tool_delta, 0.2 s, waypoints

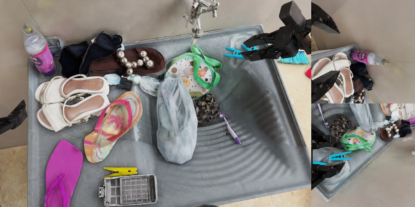R 307 720 476, -61 74 29, 38 -5 92, 37. L -405 634 259, 7 57 82, 100 1 -9, 103. Camera 769, 0 93 36, 100 0 0

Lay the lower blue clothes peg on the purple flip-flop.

R496501512500500500501
